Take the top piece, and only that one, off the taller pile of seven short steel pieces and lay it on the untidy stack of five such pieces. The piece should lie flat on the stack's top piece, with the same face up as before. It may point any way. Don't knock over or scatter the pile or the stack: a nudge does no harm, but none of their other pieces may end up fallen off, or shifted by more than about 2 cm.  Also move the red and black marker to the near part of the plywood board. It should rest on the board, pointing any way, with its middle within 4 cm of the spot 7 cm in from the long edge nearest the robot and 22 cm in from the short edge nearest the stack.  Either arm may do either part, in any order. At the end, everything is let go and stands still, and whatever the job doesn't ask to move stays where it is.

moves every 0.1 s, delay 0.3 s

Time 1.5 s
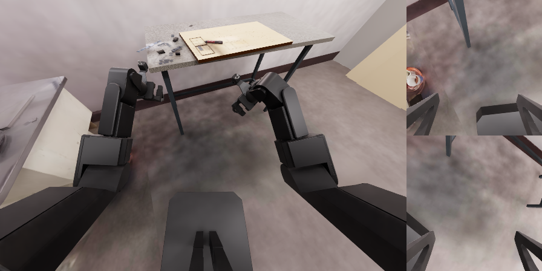C560 R537594352481588544563476574099e591583275 L438592358503590544599503487099e413580268

R474475510492485490500e498423548 L501471513489503503500e491426530
R477475511493485490500 L492467514490501504500
R481474512493487490500 L485464515491499504500
R475474513492488492500e471433531 L490468515491500503500
R471474511493486492500e463434527 L491471514491500503500
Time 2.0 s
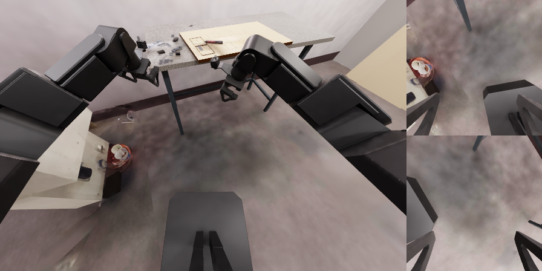C560 R525581354485595527536480591099e597551298 L438577363502596527598504479099e395542284

R475473514494488491500 L492471514491500502500e517441514
R481479512494490492500 L496475513492501502500
R482483511494491493500 L496477513493500503500
R489487510495492493500e460457506 L498484509492500501500e525461511
R493488512496493493500 L494488508493500503500
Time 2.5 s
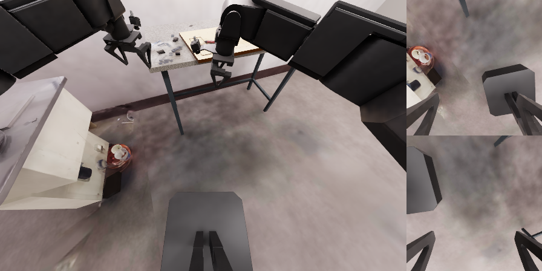C560 R511567357493599508506493600099e581520310 L435560369501600510597501476099e400511292

R498493510498497495500 L493490506497499503500
R500498508 L495496504
R502500503 L498500501
R502499503
R502499503
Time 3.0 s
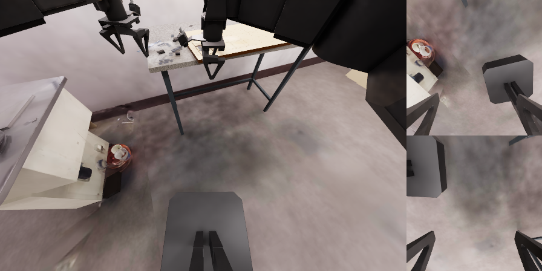C560 R506563358500600500494500600099e567506313 L434555371501600500597499475099e408498296

R502499503
R501498502
R500498502
R500498501
hold
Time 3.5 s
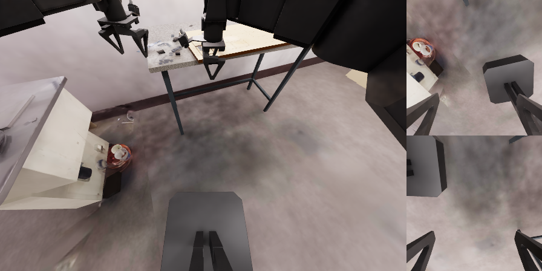C560 R507563359500600500495500600099e566506313 L434556371500600500597500475099e408498297

hold
B505501499
B510502498
B515503498
B519503498
B520504497
B521504497
B520504497
